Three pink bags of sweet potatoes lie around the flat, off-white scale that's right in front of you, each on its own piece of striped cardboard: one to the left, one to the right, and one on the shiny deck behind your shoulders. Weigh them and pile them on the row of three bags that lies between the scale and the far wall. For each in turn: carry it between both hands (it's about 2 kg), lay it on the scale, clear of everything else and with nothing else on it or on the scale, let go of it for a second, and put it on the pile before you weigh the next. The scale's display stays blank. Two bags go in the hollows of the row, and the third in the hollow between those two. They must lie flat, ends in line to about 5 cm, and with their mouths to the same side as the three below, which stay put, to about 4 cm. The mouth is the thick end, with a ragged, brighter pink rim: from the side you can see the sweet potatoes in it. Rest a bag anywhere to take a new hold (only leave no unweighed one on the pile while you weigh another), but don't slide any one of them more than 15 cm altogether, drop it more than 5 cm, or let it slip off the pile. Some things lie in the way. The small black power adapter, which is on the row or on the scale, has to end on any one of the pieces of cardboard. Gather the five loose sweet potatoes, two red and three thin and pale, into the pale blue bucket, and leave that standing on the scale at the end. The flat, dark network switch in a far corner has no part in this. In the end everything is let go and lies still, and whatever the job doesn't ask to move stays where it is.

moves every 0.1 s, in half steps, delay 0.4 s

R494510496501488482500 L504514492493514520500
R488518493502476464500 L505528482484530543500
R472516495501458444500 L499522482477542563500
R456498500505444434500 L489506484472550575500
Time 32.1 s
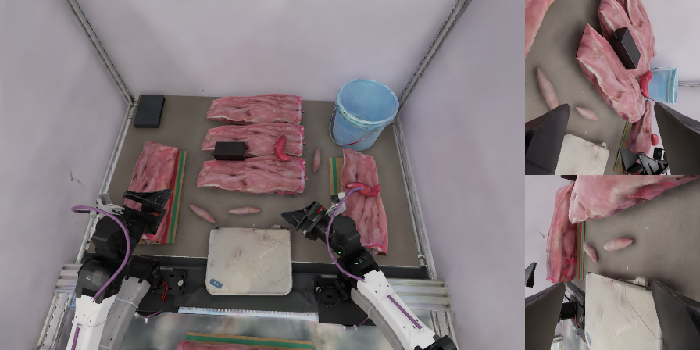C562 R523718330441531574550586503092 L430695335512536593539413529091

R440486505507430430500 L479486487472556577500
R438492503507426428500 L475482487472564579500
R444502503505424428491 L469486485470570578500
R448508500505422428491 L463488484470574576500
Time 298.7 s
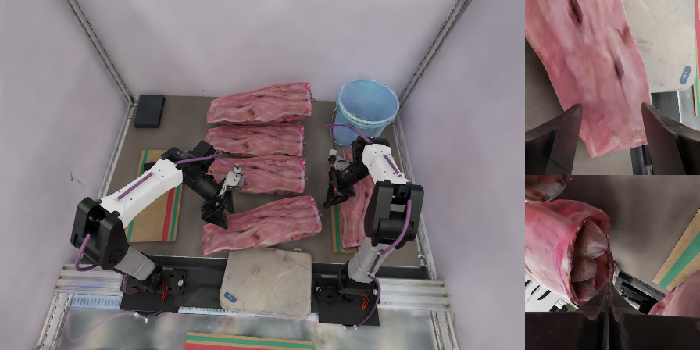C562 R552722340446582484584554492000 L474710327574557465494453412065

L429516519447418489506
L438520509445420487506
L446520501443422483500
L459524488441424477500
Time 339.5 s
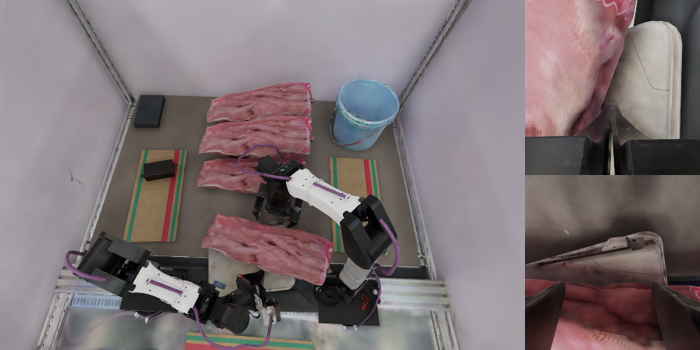C562 R508728328489599497596510474091 L503729289576538552513570430000

R506500504
R504500500
hold
hold
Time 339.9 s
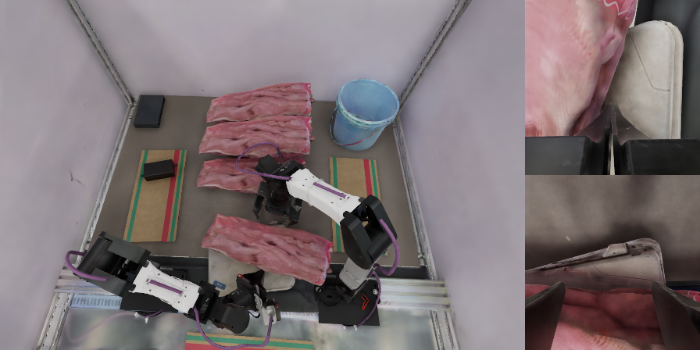C562 R509728330491600500596509474091 L503729290576538552514570430000

hold
R515480483492500494500 L502496496504498502500
R527462469485500489500 L506494490504494502500
R515418479490496496500 L521492485508490502500
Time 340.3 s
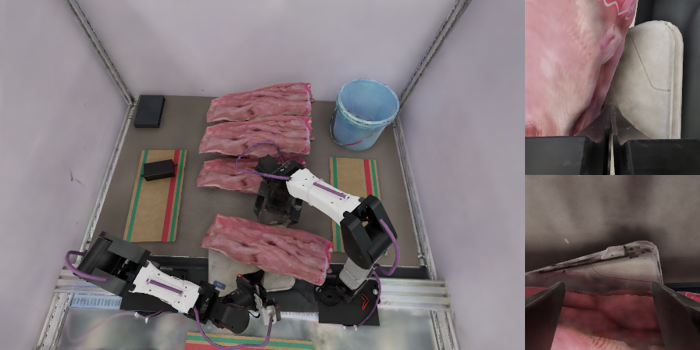C562 R510728330492600501596508474091 L503729290576538553514570430000

R500386494496494504500 L539490480512486501500
R504384494499484516500 L563488471512484499500
R517400483495476524500 L576484464510484498500
R574424464491472530484 L574484464508488496500
R616428458490470537484 L564486467506490496500
R648434459498470544460 L539494484502494496500
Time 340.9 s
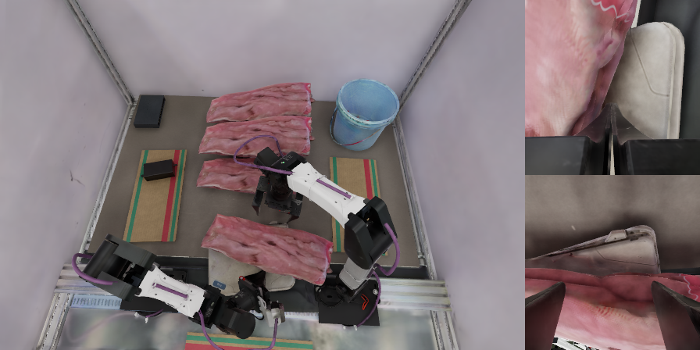C562 R508715333489599503597511477091 L506730289571537559516574435000

R660444452504468548460 L524496497
R658472446510472550460 L513496511502498500500
R654494447514476551460 L511494517
R632524450514486551466 L507494524504496500500
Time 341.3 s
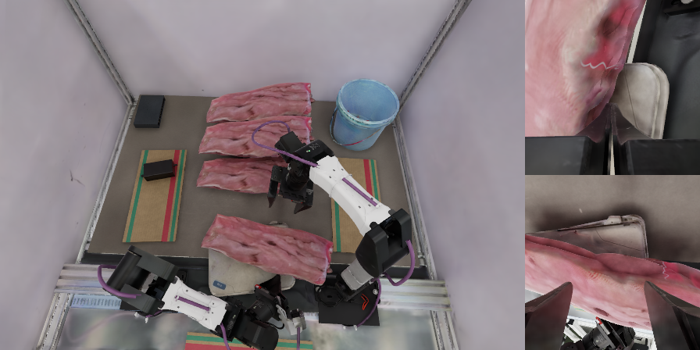C562 R524704333474597503595526484068 L516728285568533565522576439000

R608540455514494551480 L503494530506494500500
R552546453508494548500 L502492536508490502500
R510542455506494544500 L500492540508488502500
R478526469504490534500 L496490544510488504500
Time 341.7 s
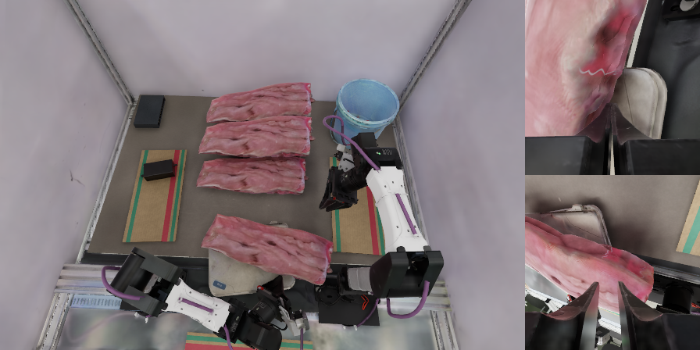C562 R550701330458590509589543485011 L516728285568533565522576439000

R473508481503492526500 L494490546512486503500
R476496493503496518500 L495490552512486503500
R480494495501498516500 L495490558512486503500
R480494493499500516500 L495492562510488504500
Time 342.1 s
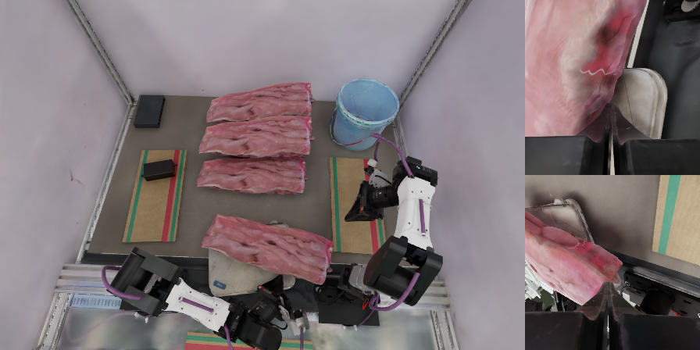C562 R563709323443581513580558484000 L517728286568533566522576439000

R480496493497500516500 L495490564510488506500
R482496493497502514500 L495492564510490506500
R486496493494502510500 L495490564510490506500
R492496494496502506500 L495490562510490506500
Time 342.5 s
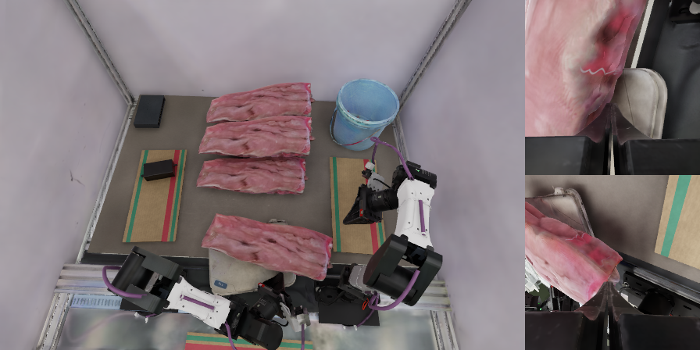C562 R563709323441580514579560488000 L517728288567532566524576439000

R496498496 L495490564510490506500
L493490556510490506500
L490490549510490506500
L493490530508496504500
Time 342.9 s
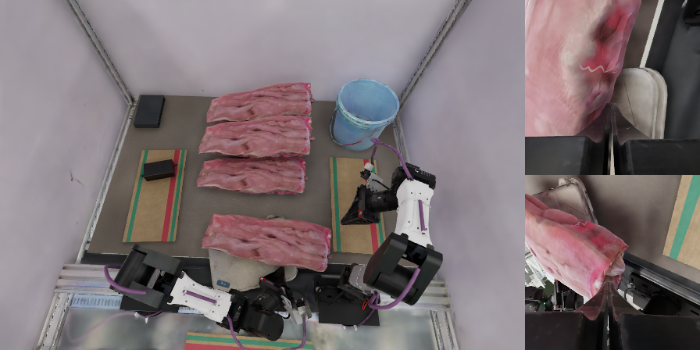C562 R561709323437576514575565487000 L518728292567532567524575439000

L497492516506500504500
L502494504502502504500
L506496494500506502500
L505496480500508502500
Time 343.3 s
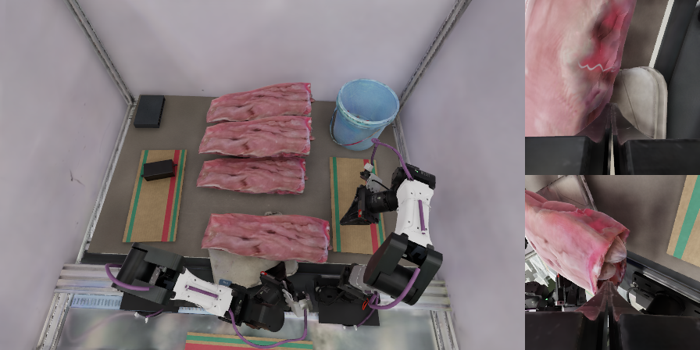C562 R560709322436576513575565487000 L519728295566532567525576439000

L504496466498510502500
L504496468498508502500
L505496474498508502500
L507494480498506500500
L511492483496504496500
L511490485496504496500
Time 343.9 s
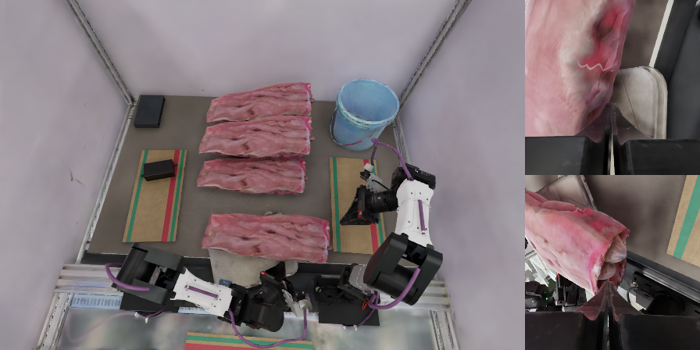C562 R560709322436576513575565487000 L518728295567532567524576440000

L511490483496504496500
L511490485496504496500
L511490485498504496500
L512490491498504496500
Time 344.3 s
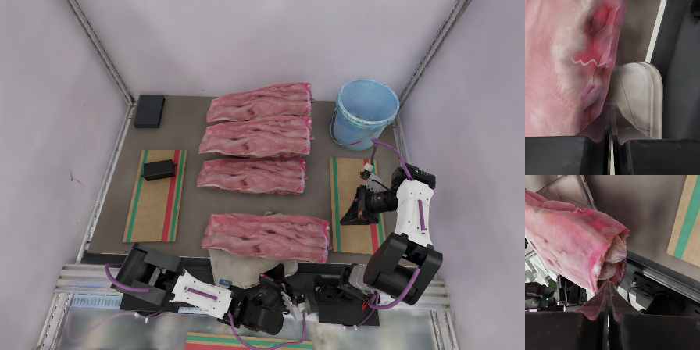C562 R560709322436576513575565487000 L518729294567533567522577440000

L508492496
L506496498
L506496498
L506496498
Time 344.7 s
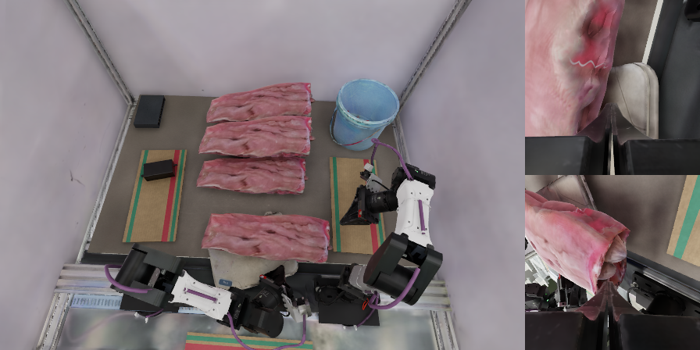C562 R560709322436576513575565487000 L518729293567533566522577439000

L504496498
L504496500
L502496500
L502496500
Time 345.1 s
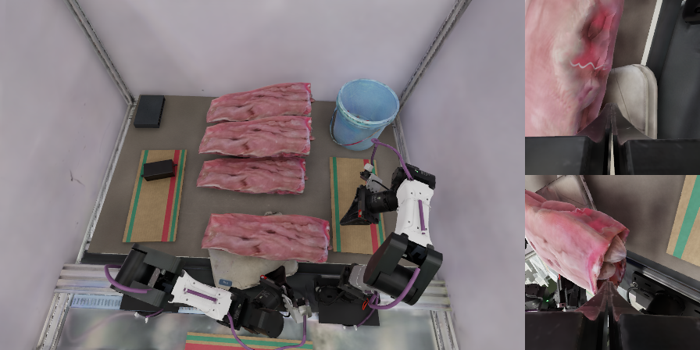C562 R560709322436576513575565487000 L519728292568533566521576439000

hold
hold
hold
hold
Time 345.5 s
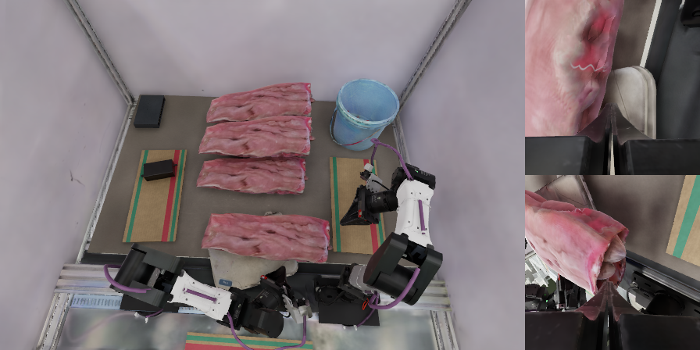C562 R560709322436576513575565487000 L519728292568533565522576438000

R490512506514500505500 L476506493486498501500
R481526513527500511500 L453510484470496501500
R470536501529500515500 L419476476450496492500
R466532494531502515500 L390450471433498487500
R476514501528500509500 L367432490421498482514
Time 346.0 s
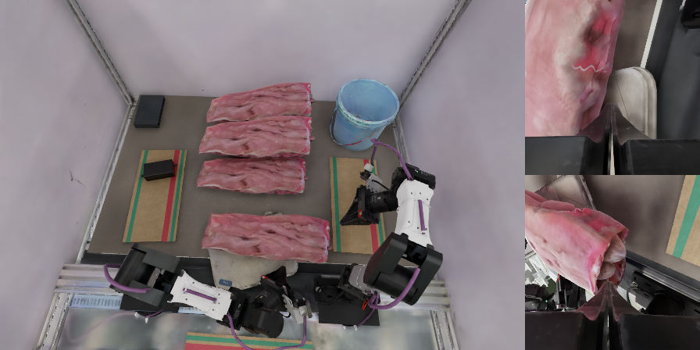C562 R560709322436576513575565487000 L519728292569533565522576438000

R486500509524500505500 L360430509411496480507
R497490520520498503500 L362458537407492484518
R497490518516498503500 L363490557405490491509
R497490514514498503500 L365526567406488495525
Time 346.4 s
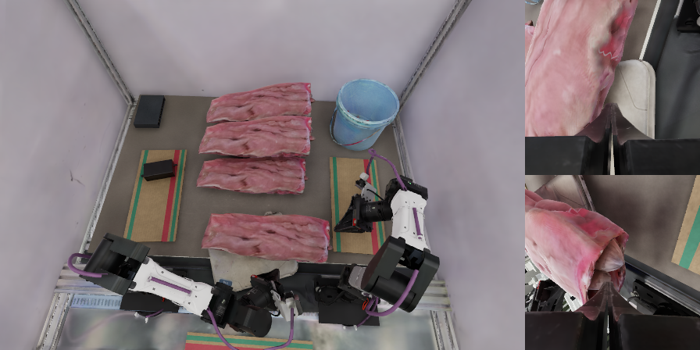C562 R556717318432571517570570488000 L510713288575539553531551420001

R497490512512498503500 L369544562406488493516
R496490510512498503500 L374554554407486486527
R498492508508500502500 L382556544409482480517
R500494506506500500500 L395568531413480474527
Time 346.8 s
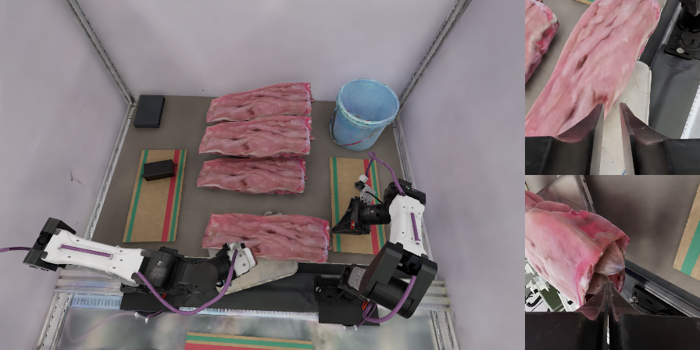C562 R555717319432570520570571491000 L490694300582539541544502410022

R500496504 L409570520412480466516
L426574512416482456522
L442572507417484446511
L462578494421492436508
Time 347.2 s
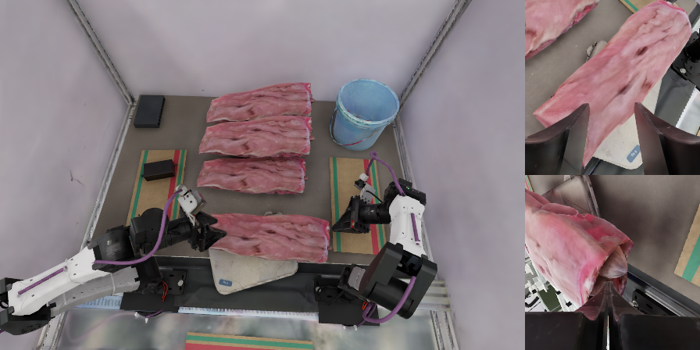C562 R555716320431568523569572494000 L468692319579537549561464429053

L475582487422496428500
L491584480422502420500
L499578478426502415500
L508568468428502417500
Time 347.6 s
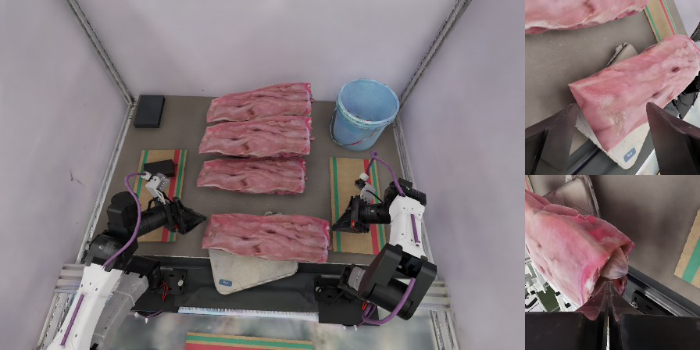C562 R555716320431568523569572495000 L452702328573537557564433461074

L512558461428500419500
L514538463441502433500
L512522467449502444500
L509504476470504461500
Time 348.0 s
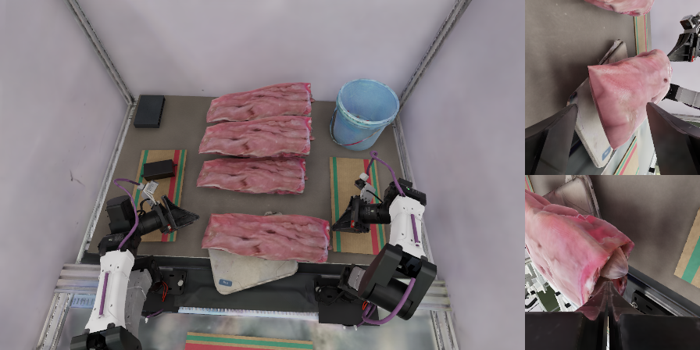C562 R555716320431568523569572495000 L448715328580532551542409492074

L509494480483504473500
L509494480487506479500
L509498478487506483500
L509500478485506483500
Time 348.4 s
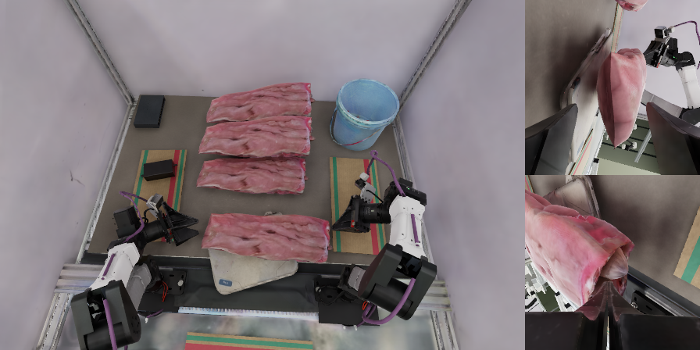C562 R555715320431568523569572495000 L449724325585523546516403520074

L509502478485504483500
L507502480485504487500
L505502484490502490500
L502498494494502494500
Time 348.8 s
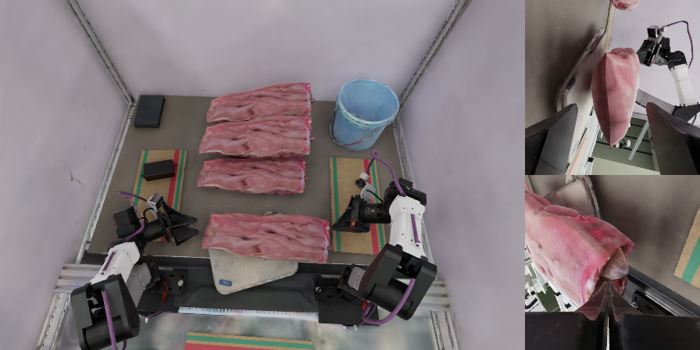C562 R555715320431568523569572494000 L449722325587520546512403520074

hold
hold
hold
hold
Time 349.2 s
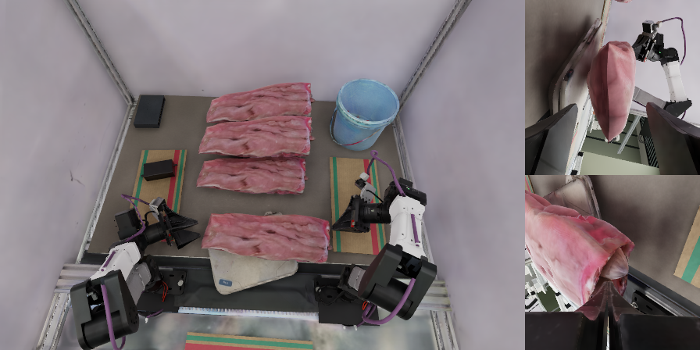C562 R555715320431568523569572494000 L450723323588517543506403525074

hold
hold
hold
R498504492 L506502508502500508500
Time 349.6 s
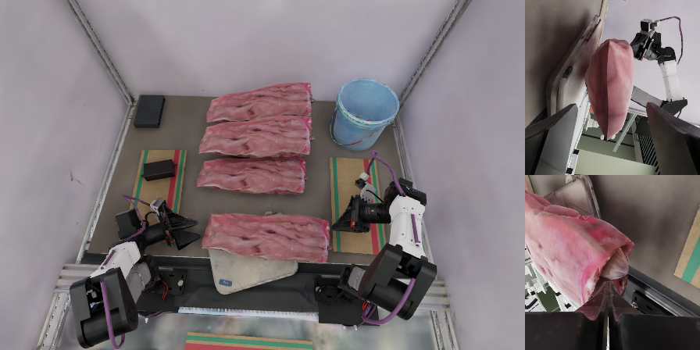C562 R555715320431568523569572494000 L450723322589517543505404528074

R495508484 L513504513501502514500
R491512474 L523506513501506518500
R486518465496502502500 L530510509501510520500
R482522461492502504500 L533508510501510520500
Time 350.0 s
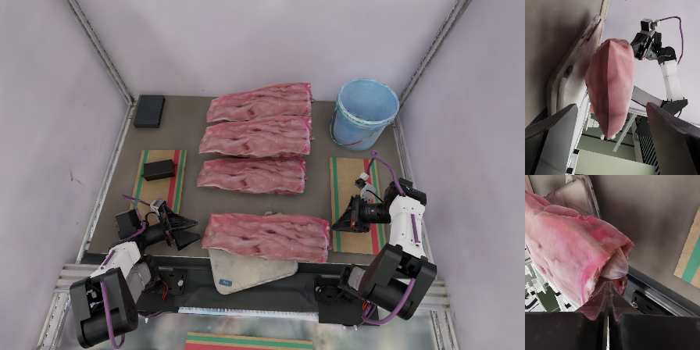C562 R555715320431569523569572494000 L450723322589517543505404527074

R482522465492504506500 L533506512501510520500
R481518473492500506500 L531500517503508518500
R481514477492500506500 L529494519507508516500
R485510485494500506500 L523494519505504512500
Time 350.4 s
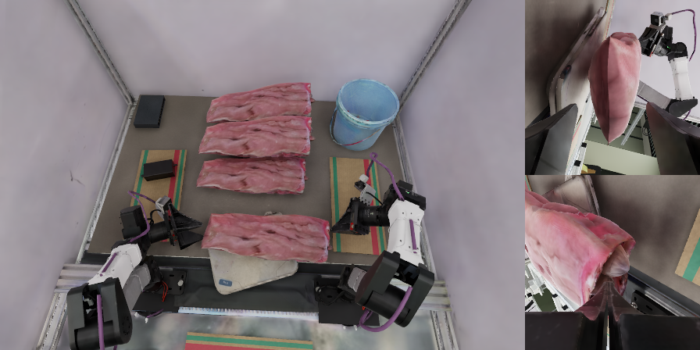C562 R554716318432569525570571495000 L454723321591522536513404525074

R487508487494500506500 L517494517504502508500
R487508489494500506500 L509496520504498506500
R489508488494500506500 L505494522506496504500
R489508488494500506500 L503492522506496504500
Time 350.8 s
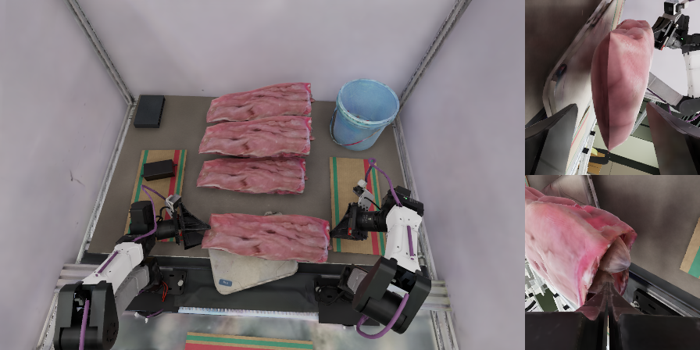C562 R553717315432569525570571494000 L460723319593528525522405523074

R489508488494500506500 L503492522506496504500
R490506490496500504500 L503492522508496504500
R492502496 L503492522508496504500
R494500500 L503490520508496504500
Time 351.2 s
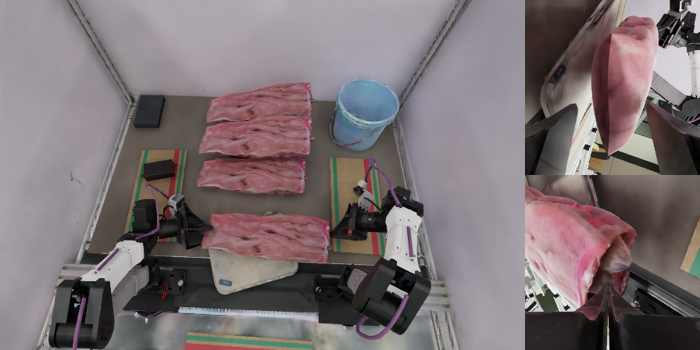C562 R553717315432569525570571494000 L461724319593529524523406524074

R496498502 L501490518508496502500
L501488516508496500500
L501488514508498500500
L501488512510498500500
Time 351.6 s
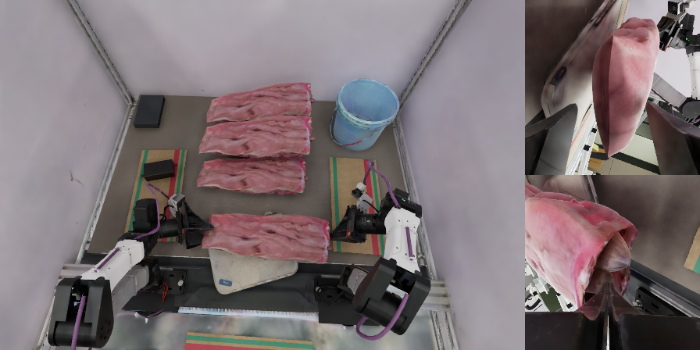C562 R552718314431569523569572492000 L461724320592530524524406525074

L500490508508500498500
L500490504506502498500
L500492502
L500492498
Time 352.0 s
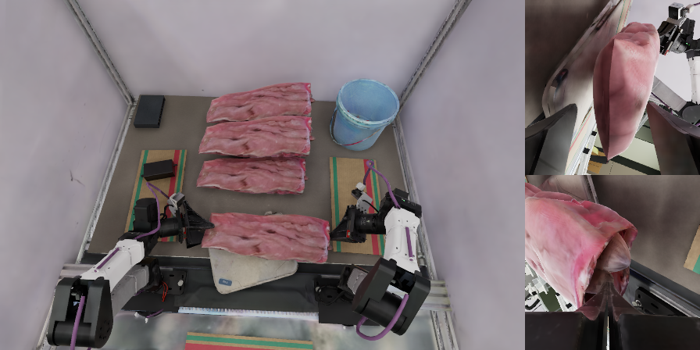C562 R552718314431569523569572492000 L461724321591532526525407525075

L502494498
R498496500 L502494496
R498496500 L502496494
R498496500 L500496494
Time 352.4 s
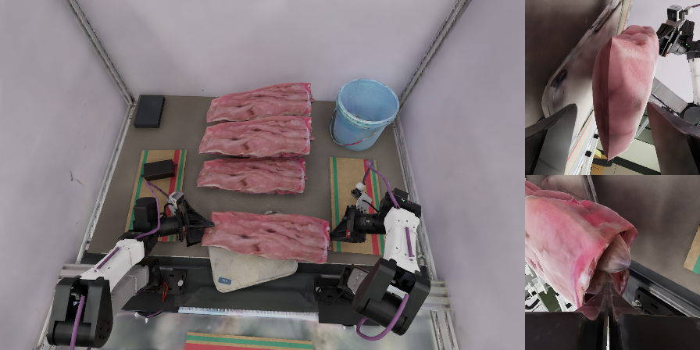C562 R552719314431569523569572492000 L461724322591531527525406524075

R498496500 L502496494
R498496500 L502496494
L502496494
L502496494
R476484493495502516500 L509492482498508492500
R455470486489504531500 L517488471495514488500
R437446481482508547500 L516474461495522480468
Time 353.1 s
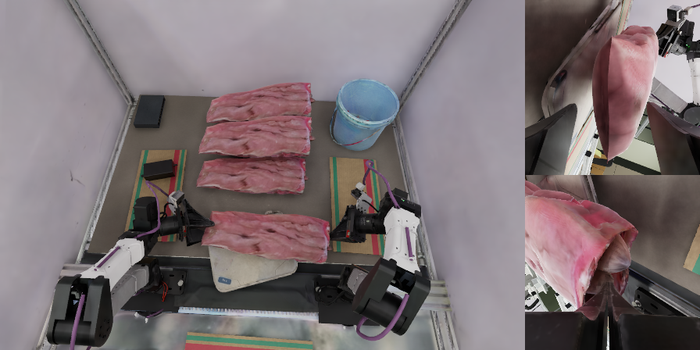C562 R552719314431569523569572492000 L461724322591531527525406523075

R419424476477512563500 L514460451495530474468
R415404478475514569500 L515444447494536468474
R407386476472516577500 L517426441496542462484
R405368477470518582500 L517412439494544460484
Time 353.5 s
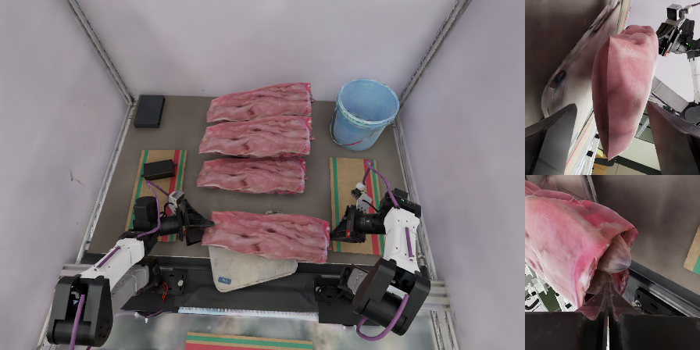C562 R552719314431569523569572492000 L461724322591531527526406522073

R401350477468520586500 L517398437494546460485
R401338479468520586500 L517386437494544460490
R401330479470520588500 L517380437494544458490
R401324483470520588500 L517378437490542458490
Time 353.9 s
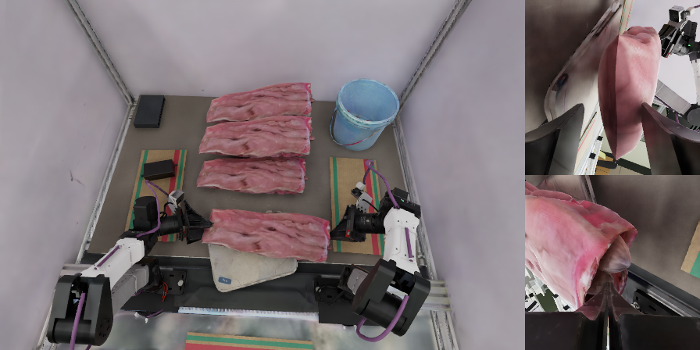C562 R552719315432569524570571493000 L461724323591532528526406521060

R403322485468520590500 L517378439486542459490
R404316493470520590500 L515374445482542459490
R404312499472520589500 L516370451482542459490
R404310509478518589500 L516368457480540461490
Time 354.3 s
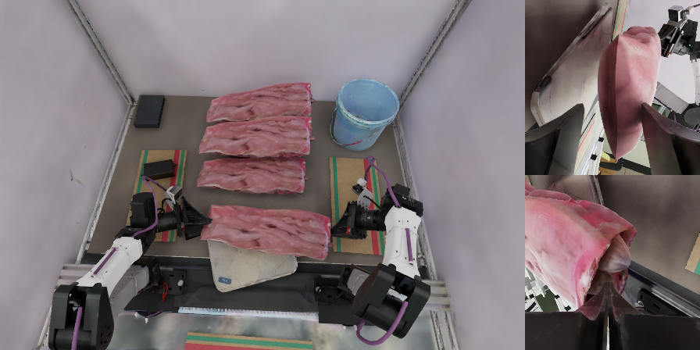C562 R552713316432569526570571494000 L460718325590530530527405516060

R405310515482514589500 L516368461480540461490
R405310521486512589500 L518370463480540461490
R405308521488508589500 L518370465480538461490
R405306521492506586500 L518370467480538461490
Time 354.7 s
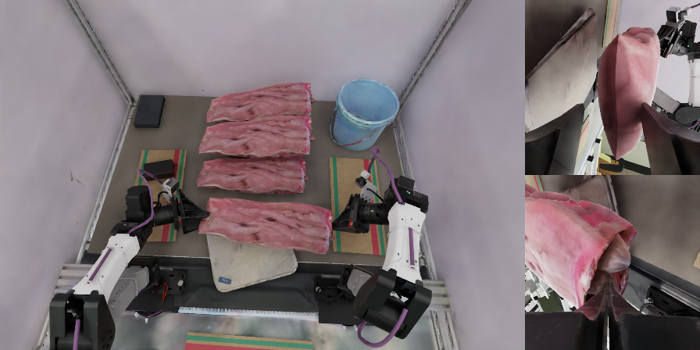C562 R551706319433568528570571494000 L460711328591529531526404514060

R405304523496502586500 L519366469480538463490
R403304521500496584500 L519364471482540463490
R403306521504492584500 L521362471484540465490
R403308519506486580500 L523362469484540465490
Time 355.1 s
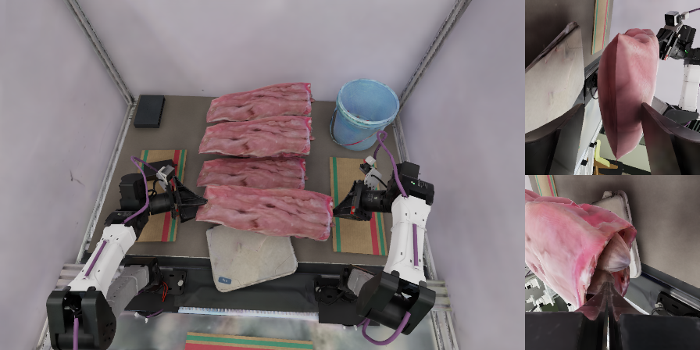C562 R551694327433566534569573493000 L459700335590527534524404514059

R403308517510484578500 L522362467484540465490
R401308515512478574500 L524360467484540467490
R400310513515476571500 L526358467484542467490
R398312511517472569500 L528358467486544467490
